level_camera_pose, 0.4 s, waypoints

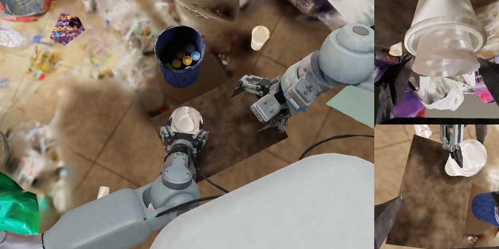R 133 834 245, -48 87 -9, -64 -27 72, 101. L -3 941 259, 7 70 71, -99 -1 11, 72. Camera 1207, 0 97 26, 100 0 0
R533709311452587491436473572101 L499735315507570571401499511072

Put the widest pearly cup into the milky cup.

L499737315507570571401498511070
